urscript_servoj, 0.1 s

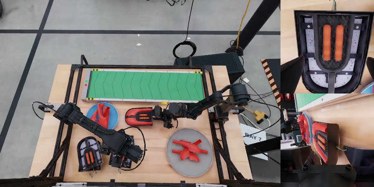R joints 2 100 26 41 2 -87, -6 -64 54, 1 86 -51, -1 -51 -86, 79. L joints -28 124 115 -81 6 70, -219 101 135, -10 4 -99, 15 99 3, 79. Camera -299 3 1034, 41 1 -91, 1 -100 0
servoj([0.0375, 1.7377, 0.4531, 0.7160, 0.0315, -1.5263]) # right
rq_move(2) # right
servoj([-0.4914, 2.1595, 2.0144, -1.4106, 0.1070, 1.2246]) # left
rq_move(3) # left

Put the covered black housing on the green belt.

servoj([0.0350, 1.7808, 0.4837, 0.7305, 0.0280, -1.5276]) # right
rq_move(1) # right
rq_move(0) # left
